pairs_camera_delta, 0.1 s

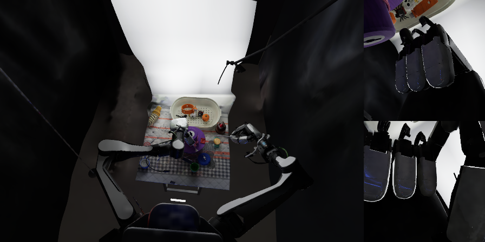R 281 86 1181, -97 -11 20, -22 69 -69, 13, tips 36 90 69, 38 51 74, 22 74 7, 37 72 -7, 50 71 -23. L 35 71 1157, 61 25 75, -27 -83 50, 87, tips 19 -129 80, 19 -15 83, 19 -76 9, 34 -74 0, 49 -77 -18. Camera 1162, 1 -52 -86

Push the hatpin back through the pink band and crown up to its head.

R: position x=+0 y=+0 z=+0 grip=-13 thumb thumb_x=+0 thumb_y=+1 thumb_z=+0 index index_x=+0 index_y=+0 index_z=+0 | L: position x=+5 y=+2 z=+4 rotation rx=+0.0 ry=+0.1 rz=+0.2 grip=+6 thumb thumb_x=+0 thumb_y=+1 thumb_z=+0 index index_x=+0 index_y=-1 index_z=+0
